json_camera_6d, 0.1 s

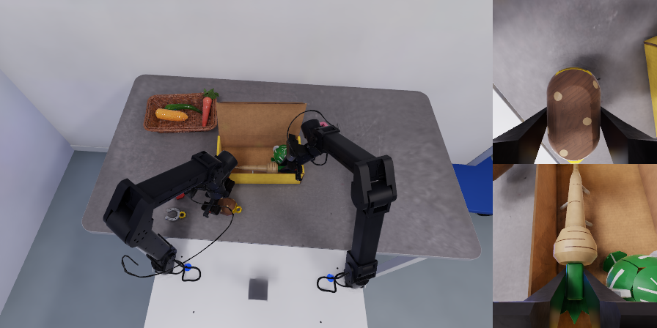R 132 16 1037, -62 43 66, 5 -81 58, 19. L -82 136 959, 12 56 82, 41 -78 48, 56. Camera 957, 2 -50 -86
{"right": {"position": [0.132, 0.016, 1.037], "rotation": [-0.785, -0.392, -0.480, 0.049, -0.811, 0.583], "gripper": 0.019}, "left": {"position": [-0.082, 0.136, 0.959], "rotation": [-0.905, -0.281, 0.319, 0.409, -0.779, 0.475], "gripper": 0.056}}

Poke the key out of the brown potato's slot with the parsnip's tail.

{"right": {"position": [0.132, 0.019, 1.044], "rotation": [-0.777, -0.393, -0.492, 0.044, -0.813, 0.580], "gripper": 0.000}, "left": {"position": [-0.081, 0.136, 0.959], "rotation": [-0.905, -0.281, 0.319, 0.409, -0.779, 0.475], "gripper": 0.016}}
